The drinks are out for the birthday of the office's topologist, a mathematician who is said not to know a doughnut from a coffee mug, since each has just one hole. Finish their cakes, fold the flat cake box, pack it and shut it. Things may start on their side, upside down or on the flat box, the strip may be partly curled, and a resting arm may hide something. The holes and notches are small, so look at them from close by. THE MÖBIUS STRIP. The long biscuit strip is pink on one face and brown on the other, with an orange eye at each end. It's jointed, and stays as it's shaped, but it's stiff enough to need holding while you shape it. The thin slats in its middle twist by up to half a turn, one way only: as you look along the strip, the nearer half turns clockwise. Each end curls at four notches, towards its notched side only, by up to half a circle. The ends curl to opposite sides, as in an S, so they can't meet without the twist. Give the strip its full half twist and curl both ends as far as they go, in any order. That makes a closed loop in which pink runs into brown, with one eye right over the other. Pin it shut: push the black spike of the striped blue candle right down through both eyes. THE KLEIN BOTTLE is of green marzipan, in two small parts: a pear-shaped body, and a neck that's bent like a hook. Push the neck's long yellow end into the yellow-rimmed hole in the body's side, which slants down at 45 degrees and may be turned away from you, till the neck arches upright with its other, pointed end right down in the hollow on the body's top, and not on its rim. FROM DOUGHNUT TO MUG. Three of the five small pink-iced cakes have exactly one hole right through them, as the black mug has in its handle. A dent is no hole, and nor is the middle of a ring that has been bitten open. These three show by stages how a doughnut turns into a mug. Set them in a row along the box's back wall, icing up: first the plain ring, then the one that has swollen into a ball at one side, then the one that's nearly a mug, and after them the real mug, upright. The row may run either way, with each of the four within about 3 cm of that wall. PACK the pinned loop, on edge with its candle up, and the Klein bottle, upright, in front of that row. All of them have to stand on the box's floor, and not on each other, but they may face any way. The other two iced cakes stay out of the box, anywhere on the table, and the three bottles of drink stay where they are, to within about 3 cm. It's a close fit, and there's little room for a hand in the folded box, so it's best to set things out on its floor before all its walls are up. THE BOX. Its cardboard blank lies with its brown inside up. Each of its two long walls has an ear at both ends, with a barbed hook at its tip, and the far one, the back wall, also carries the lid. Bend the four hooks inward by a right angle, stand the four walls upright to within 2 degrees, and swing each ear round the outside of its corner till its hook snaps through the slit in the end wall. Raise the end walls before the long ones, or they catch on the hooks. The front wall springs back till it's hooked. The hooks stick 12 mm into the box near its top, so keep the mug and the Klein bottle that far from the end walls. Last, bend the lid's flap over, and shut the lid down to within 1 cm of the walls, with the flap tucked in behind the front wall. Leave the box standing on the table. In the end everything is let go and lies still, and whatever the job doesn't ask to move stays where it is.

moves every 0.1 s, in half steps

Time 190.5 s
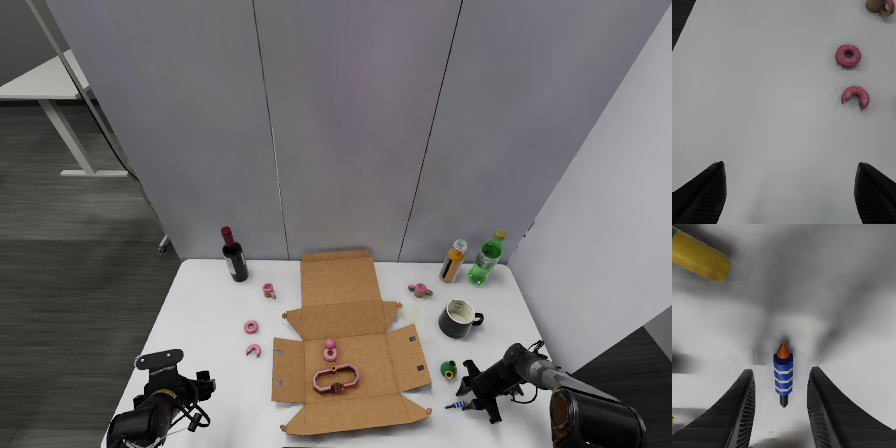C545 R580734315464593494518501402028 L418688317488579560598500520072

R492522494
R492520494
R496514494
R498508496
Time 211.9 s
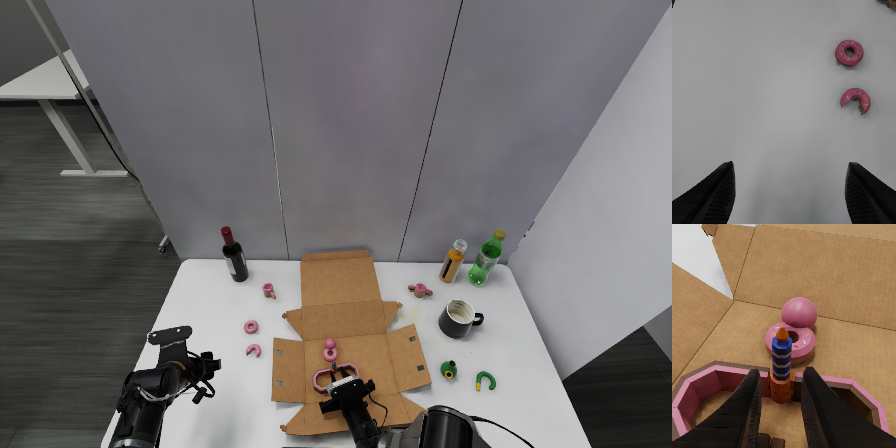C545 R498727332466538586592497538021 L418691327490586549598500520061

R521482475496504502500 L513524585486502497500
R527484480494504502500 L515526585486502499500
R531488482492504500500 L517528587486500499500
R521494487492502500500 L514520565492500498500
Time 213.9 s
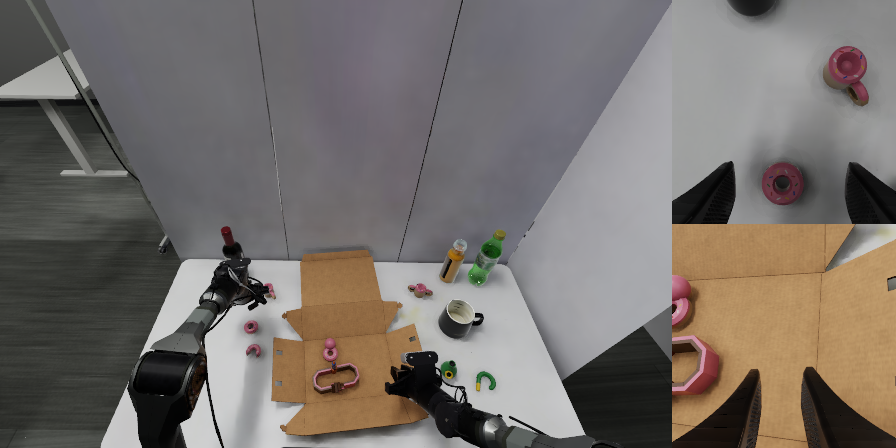C545 R538716330468568566595524522021 L434712382493593537598501518061

R551474487492502500500 L531528554504502500500
R557466487494504500500 L533528556506502502500
R569458484494508502500 L538532564506502500500
R551468485494504500500 L533528550
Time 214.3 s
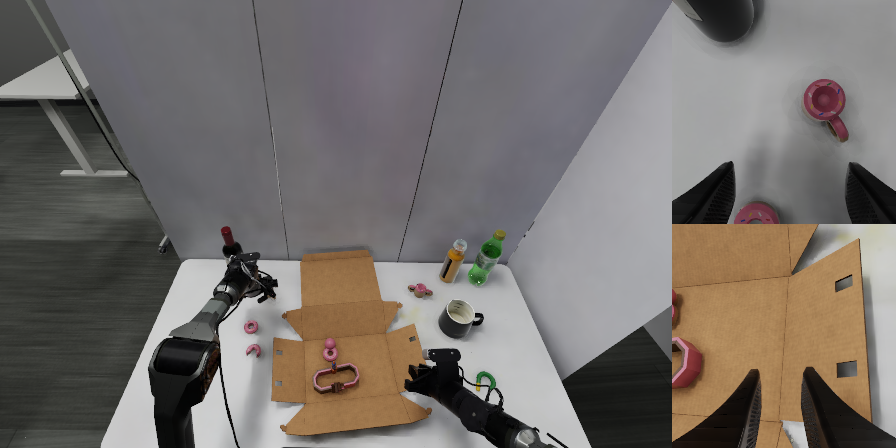C545 R548710328468569565595526518021 L438716391493592539598500518061

R551470483494506496500 L528524542504502500500
R557466481494508492500 L528524540506502500500
R571458480496514492500 L530524542506502500500
R559464487498512492500 L526522533
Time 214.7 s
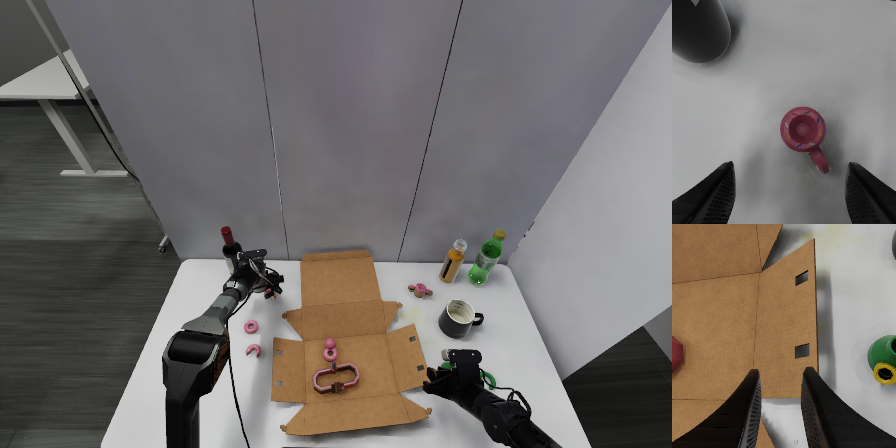C545 R558705324474572564596524513021 L442720397493591541598499518061

R557464487500512492500 L519514521
R561460483500514492500 L513508509
R571454480499516490500 L508504506
R553464485500512492500 L508504504
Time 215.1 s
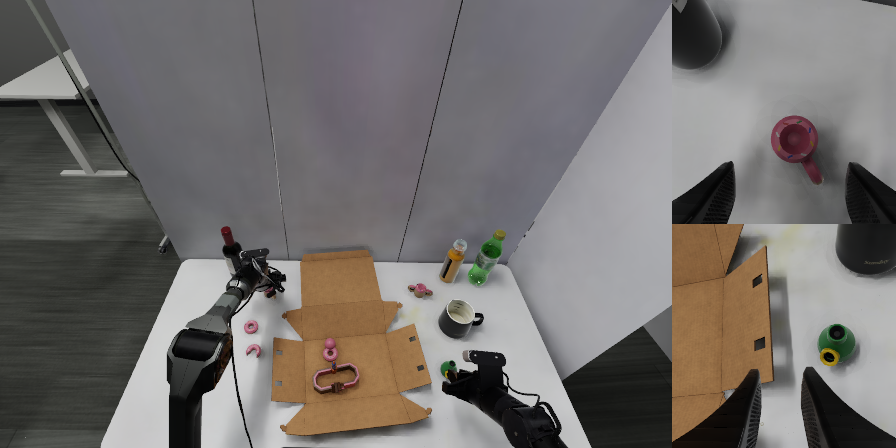C545 R569700321482574565598520503021 L443721399493591541598499517061

R553466479498512492500 L508504504
R561464475497514488500 L508504504
R570460468495518486500 L508504504
R553468477497514488500 L506504504
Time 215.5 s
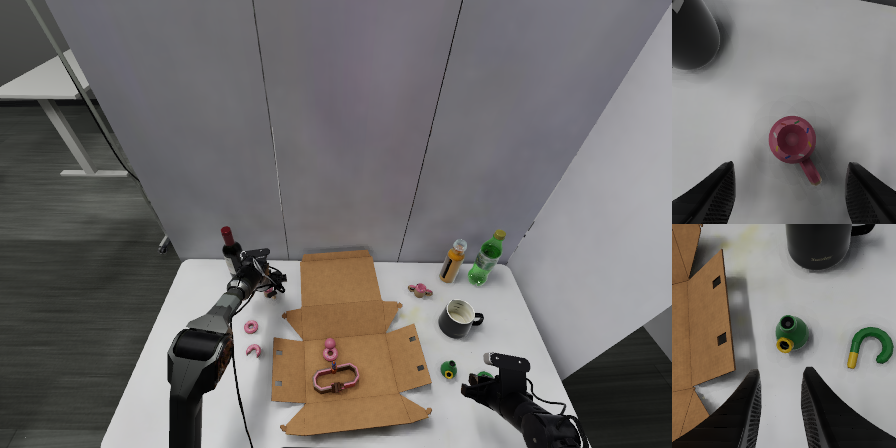C545 R579695316493576564599515493021 L443721399493591541599499517061

R549470475497514488500 L504502502
R547470473497514490500
R549470473495516490500
R541474476496514492500
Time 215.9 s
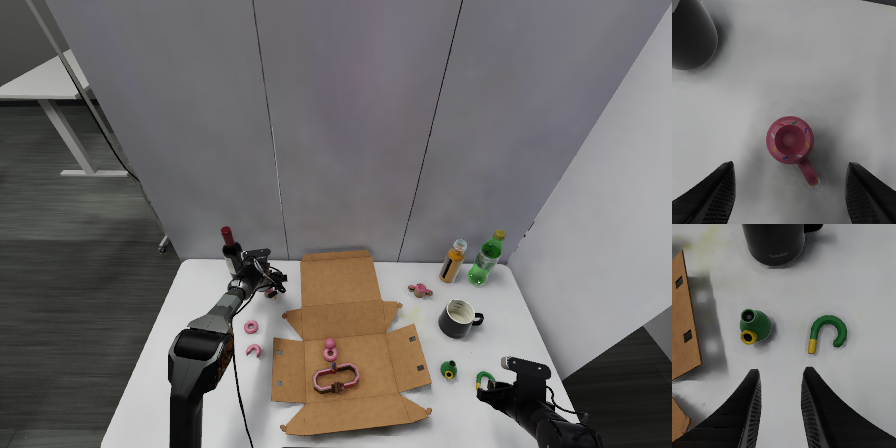C545 R587692311503578562598509484021 L443721399493591541599499517061

R527480484498508492500
R521482489500506494500
R520480491500506494500
R520480491500506496500
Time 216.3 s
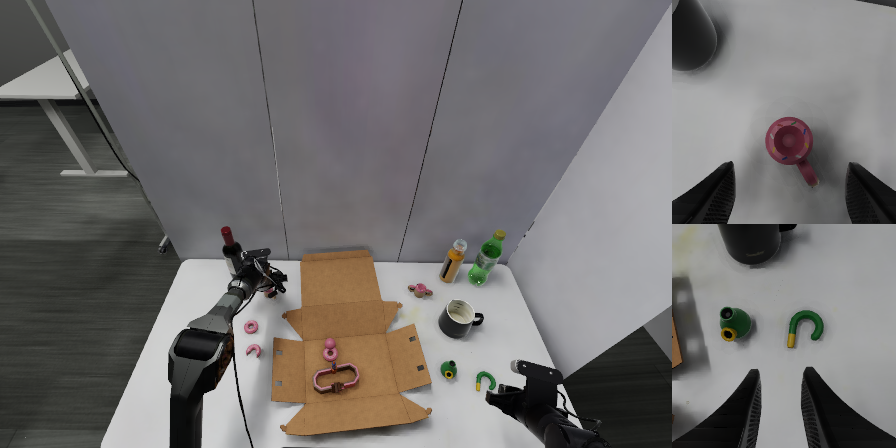C545 R591690308508579561598506479021 L443721399493591542599499517061

R518482491500506496500
R514484491
R512484493500504496500
R512482493
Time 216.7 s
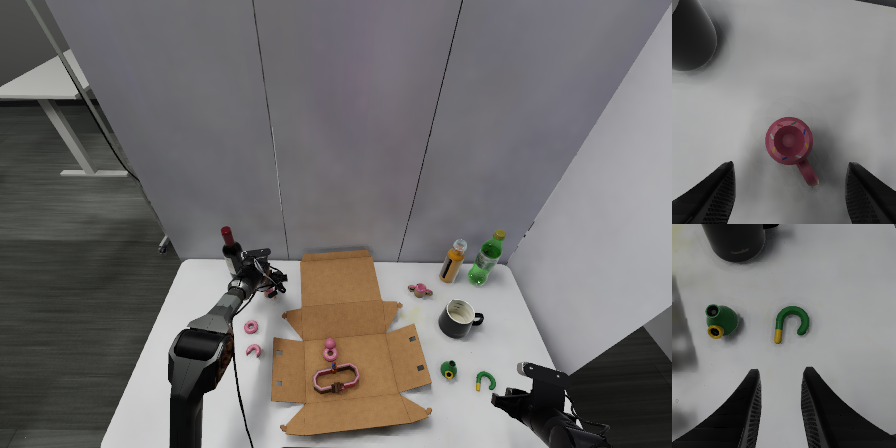C545 R593689306512580559597504475021 L443721399493591542599499517061

R510484497502502496500
R506486500
R502488504
R500488504
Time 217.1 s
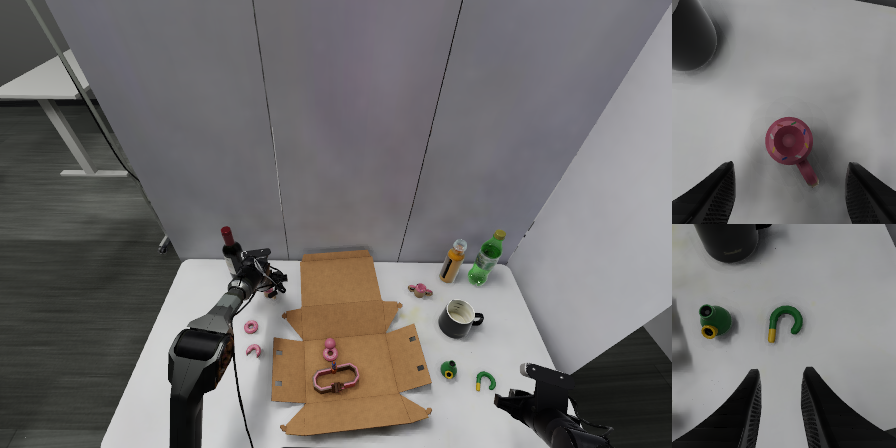C545 R594689305514579559596503474021 L443721399493591542599499517061

R500488504
R500488504
R500488504
R500488506
R500488506
R500488506
R500488506
R500488506
R500488506
R500488506
R500488506 L496514508
R500488506 L495530514
R498488506 L493542518
R498488506 L491542519
R498488506 L491534519
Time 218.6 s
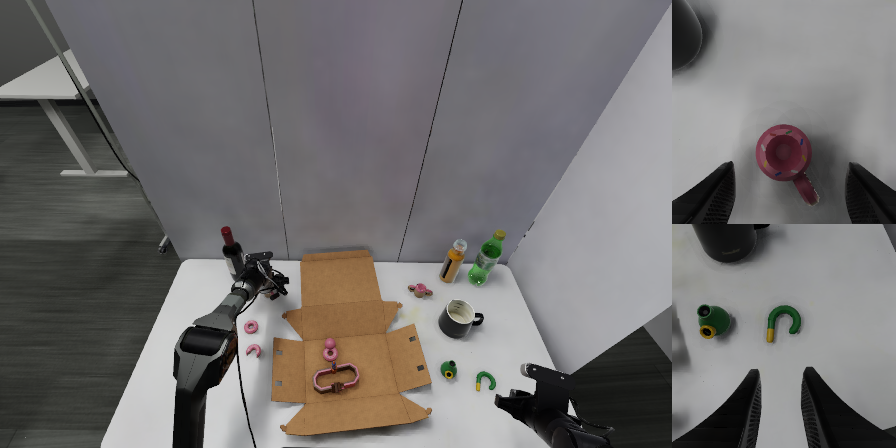C545 R594689305514579559596503474021 L444728401494591541599499516061

R498490506 L491526517
R498490506 L489520517
R498488506 L489518513
R498490506 L489516513
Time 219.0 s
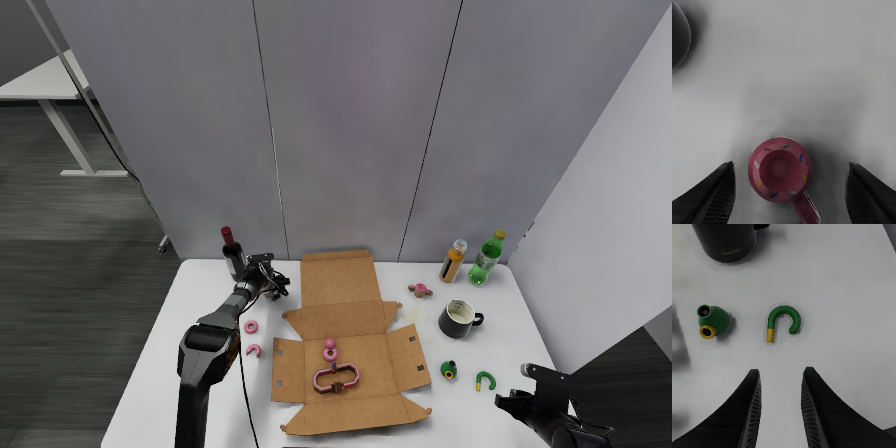C545 R594689305514579559596503474021 L444732403494591541599499516061

R498490506 L488510509
R498490506 L488510509
R498488506 L489512511
R498490506 L489512511
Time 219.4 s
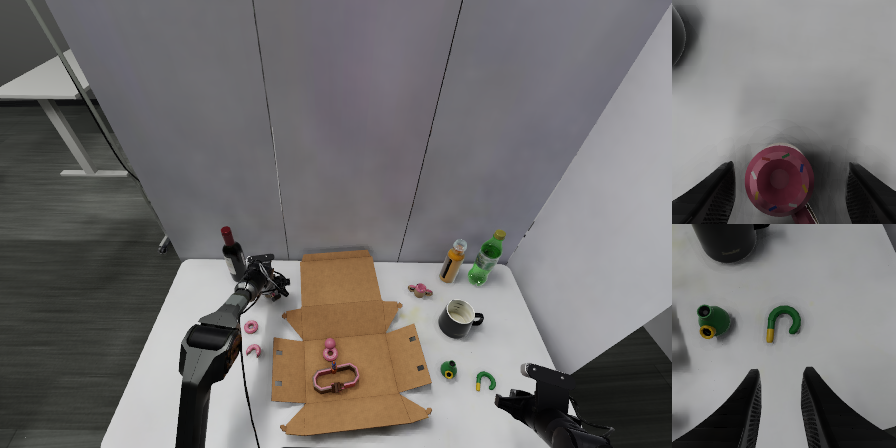C545 R594689305514579559596503474021 L444733404494591541599499516061

R498490506 L488508507
R498490506 L488504505
R498490506 L490500505
R498488506 L490500505
R498490506 L490500503
R498490506 L490500503
R498490506 L490500503
R498490506 L490500503
R498490506 L490500503
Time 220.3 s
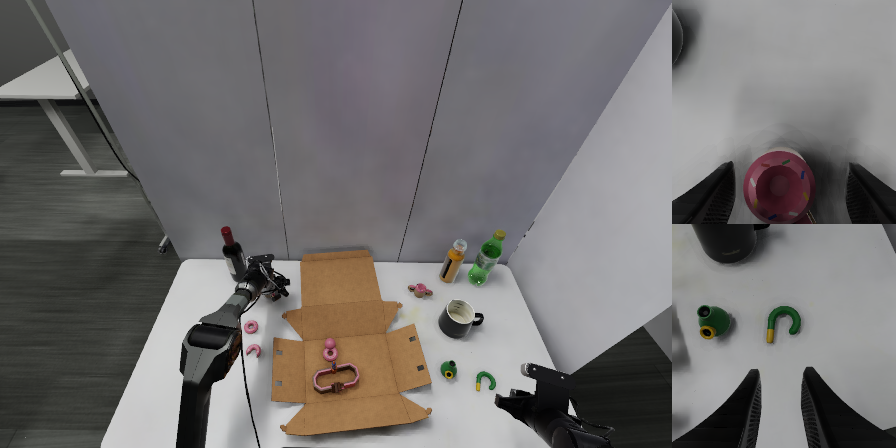C545 R594688305514579559596503474021 L444734404494591541599499516061

R498490504 L490500503
R498494504 L490500503
R498496502 L492500502
L494502500
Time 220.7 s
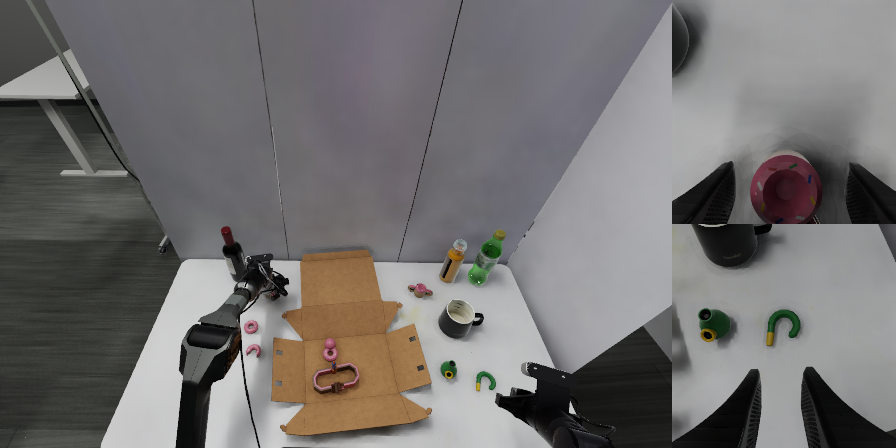C545 R595687305514579560597502474021 L443734405494591542599499517061

hold
hold
L500500500500498500495
L500500500500498500495
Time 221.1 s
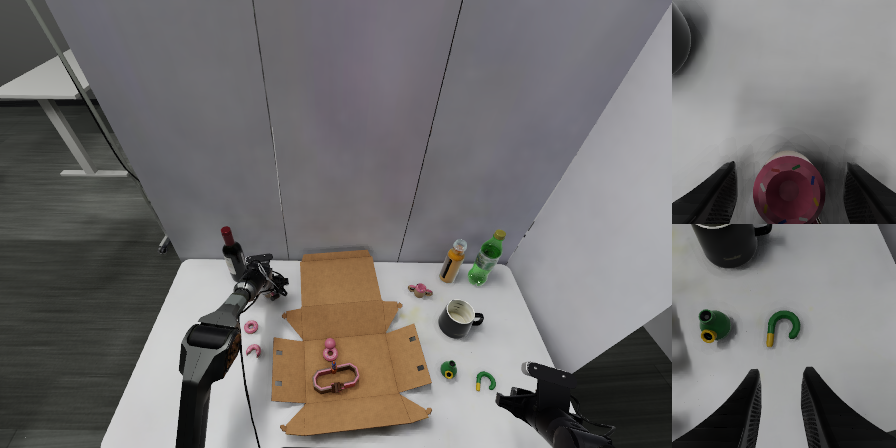C545 R595687305514579560597502474021 L443734405494591542599499517058

L500500500500500500490
L500500498500500500490
L500500498500500500490
L500500498500500500490
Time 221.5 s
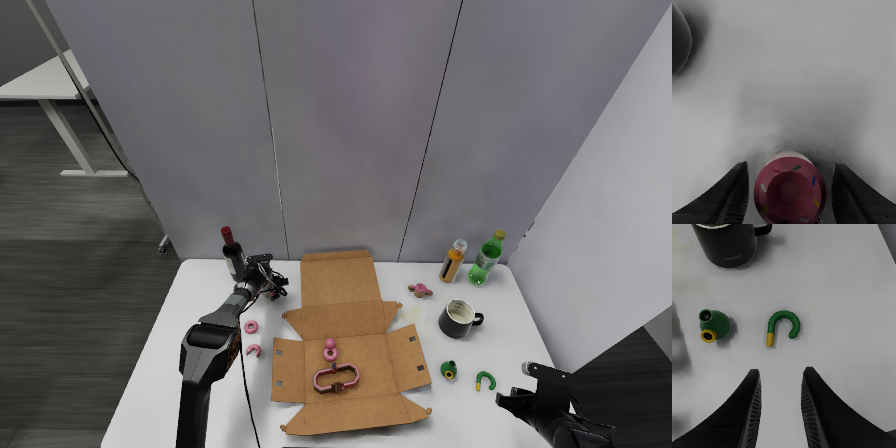C545 R595687305514579560597502474021 L442734405493591542599499517044

L500500498498500500490
L500500498498500500490
L500500498500498500490
L500502498498498500490
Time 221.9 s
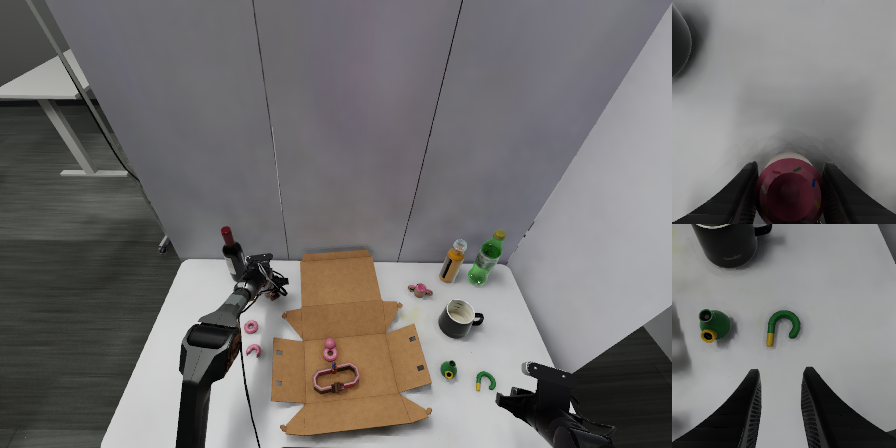C545 R595687305514579560597502474021 L442734405493591542599499517035

L500502498498498500495
L502502496498500500495
L500502496498500500495
L502502494498500500505
L502502494
L502502494
L500502494
L500502494
L500502496
L502502496
L500502496
L500502496
L502502494
L500502496
L502502496
L508480496500502500500
L516458495
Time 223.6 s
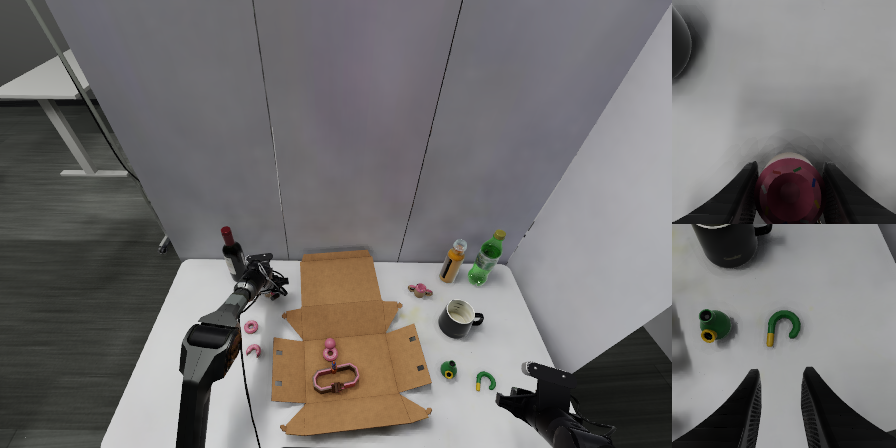C545 R595687305514579560597502474021 L442734405493591542599500517035

L538430494504512498500
L560404497510520497500
L594392495516534495500
L618394489518542495500
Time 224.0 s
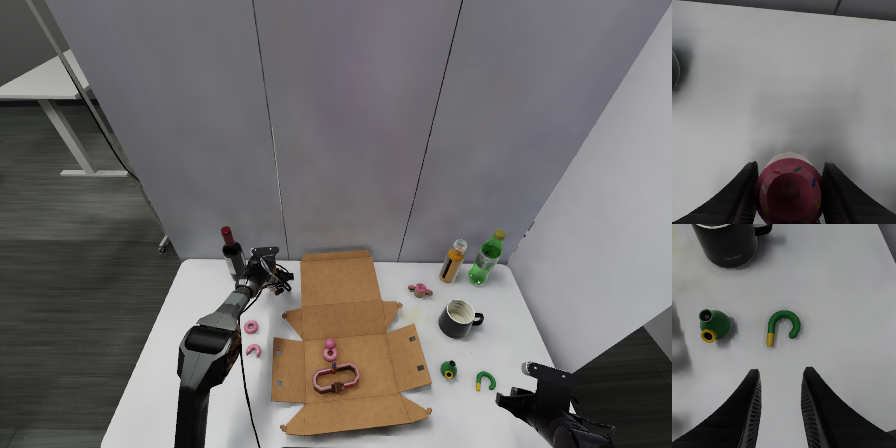C545 R595687305514579560597502474021 L450722405498589546600500505035

L617414481516542495500
L607434476512538495500
L597446472510534495500
L567462480508522496500
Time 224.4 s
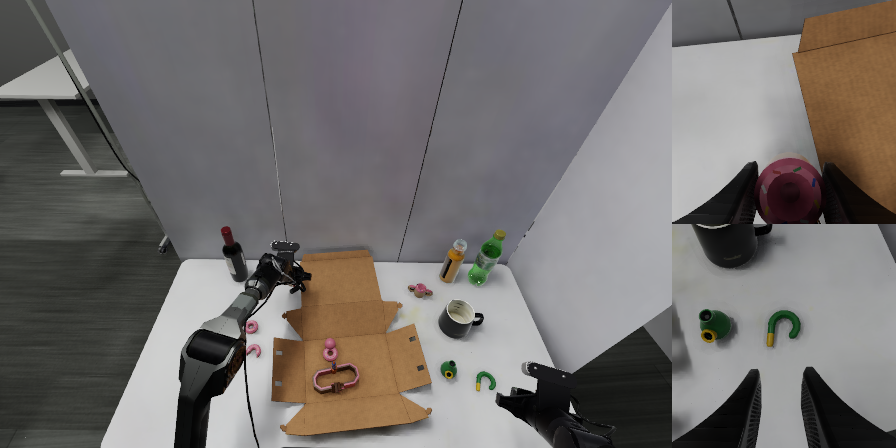C545 R595687305514579560597502474021 L466713402509586550599499484035

L567466474508524496500
L574468468508528496500
L584466461508532498500
L591470453506534498500
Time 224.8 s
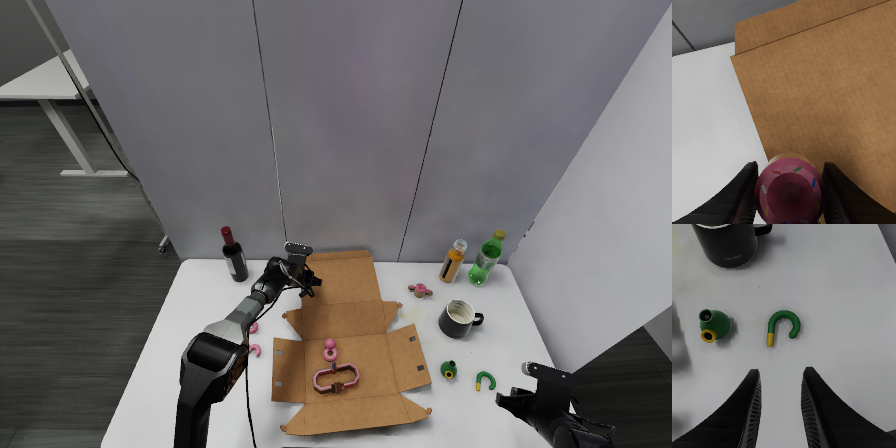C545 R595687305514579560597502474021 L476711397516585550595500470035

L589476447504536498500
L585482443504536498500
L579490439502534500500
L576498436500534500500
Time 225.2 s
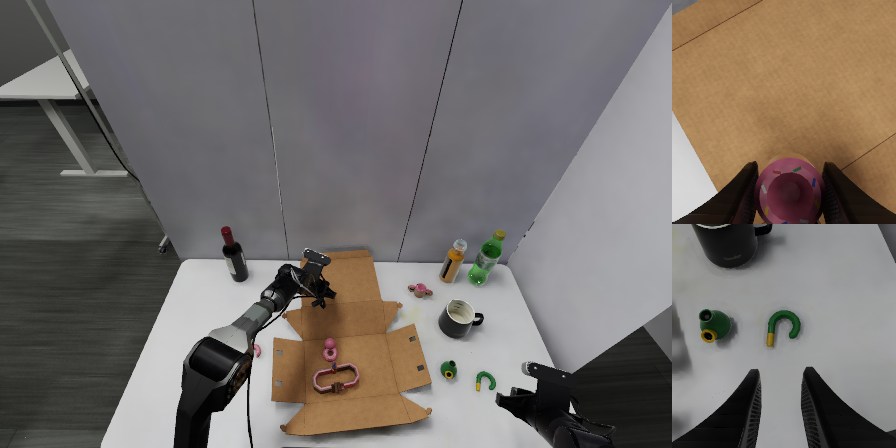C545 R595687305514579560597502474021 L488711388524586546588501452035

L574502432500534500500
L553496451500524498500
L547502449500522498500
L547508443498522500500
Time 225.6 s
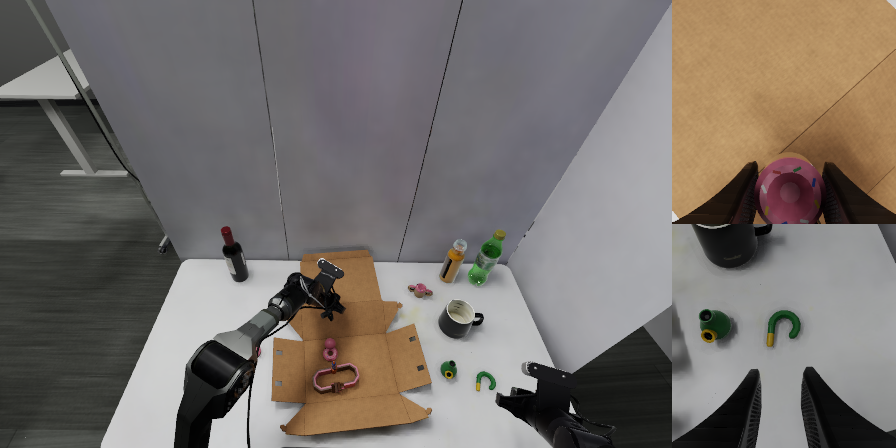C545 R595687305514579560597502474021 L496714379529587540579502439035

L552518431496528500500
L545512443496522500500
L541514442496522500500
L535516444496520500500
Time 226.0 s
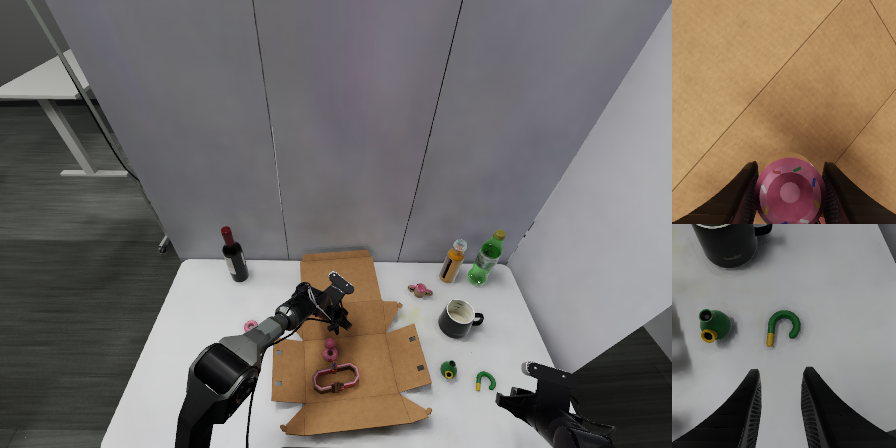C545 R595687305514579560597502474021 L501719370531589533571502429035

L533518442496520500500
L531516448496518500500
L526504462498512498500
L520502471498510498500
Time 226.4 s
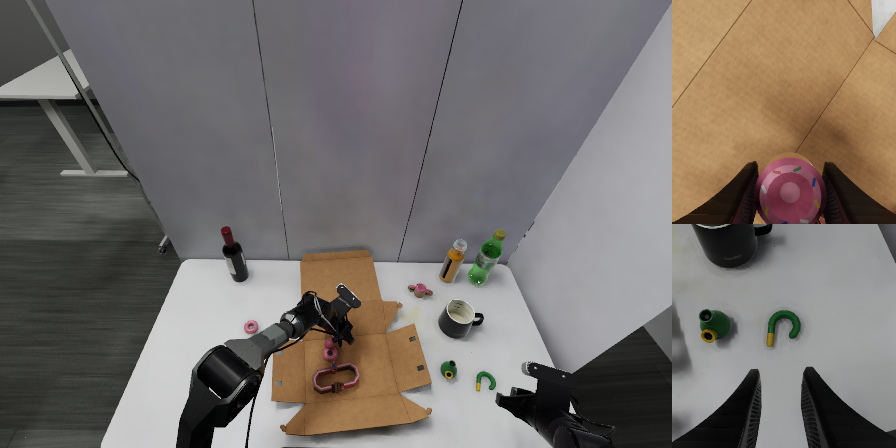C545 R595687305514579560597502474021 L505723363531591528564501423035

L517502473498508498500
L517502475498506498500
L517504475498506498500
L515502477498506498500
